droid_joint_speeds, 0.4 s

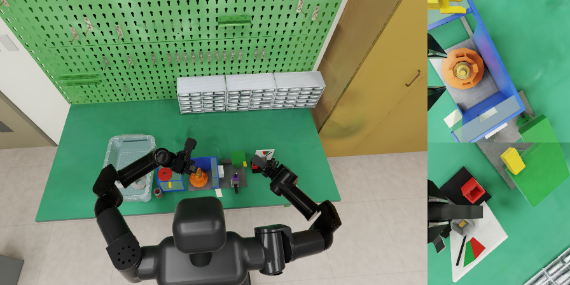R joints -18 -62 39 -106 -26 49 5, 513 -382 122, 64 -1 -77, 57 -67 47, 19. L joints -76 34 -85 -91 130 53 52, 482 41 223, 28 -23 -93, -47 -88 8, 34. Camera -109 -39 1425, 53 -3 -85, -8 -100 -1

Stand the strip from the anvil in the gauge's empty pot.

[-0.61, -0.28, 0.97, -0.08, 1.65, -0.61, 0.96, 0.97, 0.12, -0.13, -0.14, 0.11, -0.19, -0.14, -0.02, 0.68]
